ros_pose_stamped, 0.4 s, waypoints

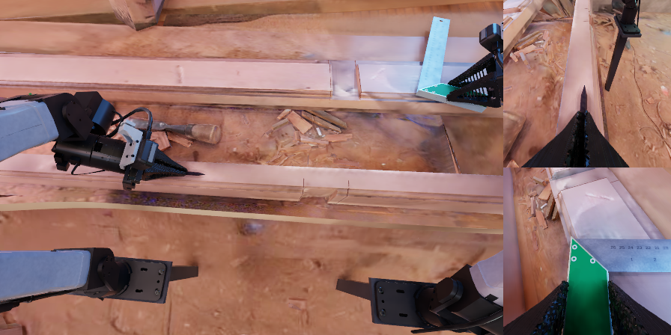R 406 -356 139, 14 69 -70, 91 -36 -17, 40. L 204 181 121, -3 -89 -45, -100 4 -1, 6. Camera 46 12 569, 36 7 -93, 8 -100 -4
right_pose: {position: {x: 0.4062, y: -0.3560, z: 0.1391}, orientation: {x: -0.782, y: -0.490, z: -0.265, w: 0.278}}
right_gripper: {position: 0.0404}
left_pose: {position: {x: 0.2036, y: 0.1812, z: 0.1213}, orientation: {x: 0.588, y: -0.616, z: 0.366, w: 0.375}}
left_gripper: {position: 0.0059}

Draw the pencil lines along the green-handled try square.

right_pose: {position: {x: 0.4055, y: -0.3485, z: 0.1790}, orientation: {x: -0.782, y: -0.494, z: -0.272, w: 0.267}}
right_gripper: {position: 0.0000}
left_pose: {position: {x: 0.2150, y: 0.1778, z: 0.1712}, orientation: {x: 0.679, y: -0.522, z: 0.311, w: 0.411}}
left_gripper: {position: 0.0000}
